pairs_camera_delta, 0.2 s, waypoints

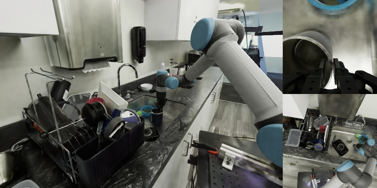R 149 121 1060, 1 94 35, 71 -25 66, 12. Camera 432, -1 -94 -35

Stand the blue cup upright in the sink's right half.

position x=+0 y=-1 z=-1 rotation rx=+0.0 ry=+0.2 rz=-0.1 grip=+14
